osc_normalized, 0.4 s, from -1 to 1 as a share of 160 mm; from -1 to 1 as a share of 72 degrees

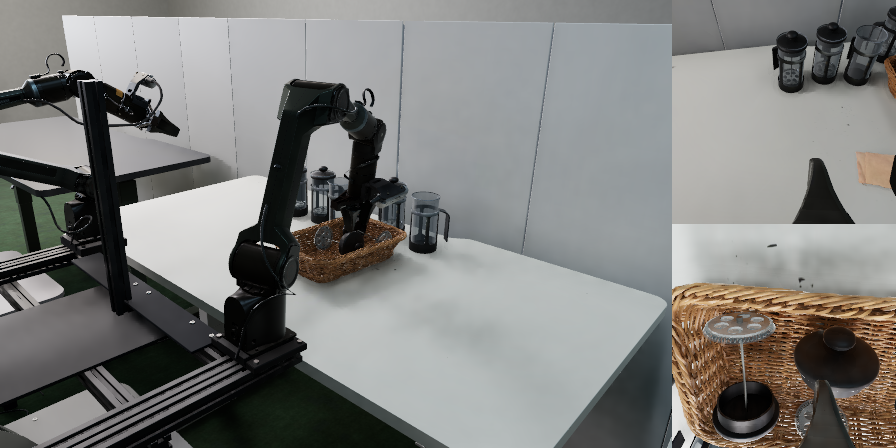R 401 -147 119, 9 18 -98, -100 4 -9, 41. L 195 279 301, 84 -14 -53, -17 -98 -1, 42. Camera -487 -923 558, 68 64 -35, 69 -72 1

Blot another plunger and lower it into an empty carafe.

[0.017, -0.024, -0.256, 0.000, 0.000, 0.000, 0.15, 0.000, 0.000, 0.000, 0.000, 0.000, 0.000, 0.14]
